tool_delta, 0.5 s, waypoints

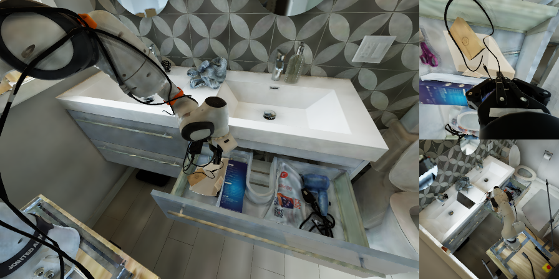R 7 646 484, 0 100 3, 16 -3 99, 4. Camera 451, -4 71 70, 100 5 0

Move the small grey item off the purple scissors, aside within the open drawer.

R498499502503500500496
